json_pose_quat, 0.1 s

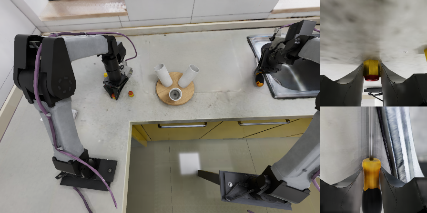R 519 -420 17, 51 -7 -86, -12 -99 1, 24. L 325 289 11, -26 7 -96, -27 -96 0, 24. Camera 47 9 555, 40 8 -91, 10 -99 -5
{"right": {"position": [0.519, -0.420, 0.017], "rotation": [0.019, 0.962, -0.059, 0.266], "gripper": 0.024}, "left": {"position": [0.325, 0.289, 0.011], "rotation": [0.017, -0.981, 0.137, 0.135], "gripper": 0.024}}

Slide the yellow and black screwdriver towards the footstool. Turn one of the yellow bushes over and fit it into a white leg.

{"right": {"gripper": 0.000}, "left": {"position": [0.331, 0.287, 0.015], "rotation": [0.014, -0.983, 0.133, 0.127], "gripper": 0.000}}
